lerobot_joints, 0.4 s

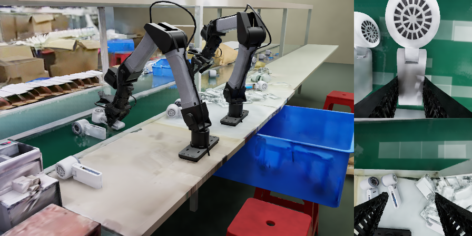R joints -37 69 60 -59 -19 -32, 247 -299 173, 49 5 -87, -2 -100 -7, 92. L joints -8 112 67 -21 -5 -7, 430 135 10, 41 3 -91, -1 -100 -3, 41. Camera -411 1085 460, 46 -83 -33, -87 -49 0
{"right_j1.pos": -36.8, "right_j2.pos": 69.2, "right_j3.pos": 60.4, "right_j4.pos": -59.1, "right_j5.pos": -19.4, "right_j6.pos": -31.5, "right_grip.pos": 98, "left_j1.pos": -8.4, "left_j2.pos": 112.4, "left_j3.pos": 67.1, "left_j4.pos": -20.8, "left_j5.pos": -5.5, "left_j6.pos": -7.0, "left_grip.pos": 43}

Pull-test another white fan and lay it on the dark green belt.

{"right_j1.pos": -37.6, "right_j2.pos": 67.1, "right_j3.pos": 59.4, "right_j4.pos": -54.3, "right_j5.pos": -20.2, "right_j6.pos": -32.5, "right_grip.pos": 100, "left_j1.pos": -8.6, "left_j2.pos": 113.8, "left_j3.pos": 67.2, "left_j4.pos": -20.3, "left_j5.pos": -3.5, "left_j6.pos": -6.5, "left_grip.pos": 0}
